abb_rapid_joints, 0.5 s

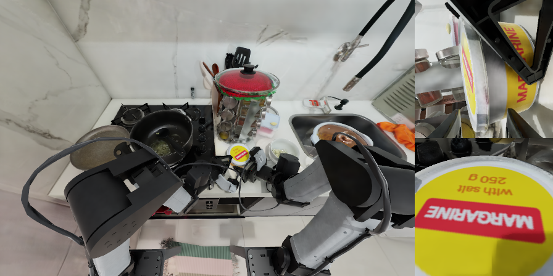R joints -11 112 20 58 -50 -27, 339 -165 12, 67 65 -36, 69 -72 -1, 91. L joints -44 117 33 70 3 91, 321 -97 52, 65 -72 -25, -17 19 -97, 34. Camera 59 -3 554, 60 -2 -80, -1 -100 1
T_ROB_R: MoveAbsJ [-10.8,111.7,19.8,57.8,-49.8,-26.8], vmax, fine, tool0;
T_ROB_R: g_MoveTo 90.9;
T_ROB_L: MoveAbsJ [-44.5,116.9,32.7,69.8,3.4,90.8], vmax, fine, tool0;
T_ROB_L: g_MoveTo 34.4;

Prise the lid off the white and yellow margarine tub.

T_ROB_R: MoveAbsJ [-11.0,111.4,20.0,57.5,-50.5,-27.3], vmax, fine, tool0;
T_ROB_R: g_MoveTo 85.4;
T_ROB_L: MoveAbsJ [-44.7,116.3,32.6,69.2,4.6,91.1], vmax, fine, tool0;
T_ROB_L: g_MoveTo 34.0;
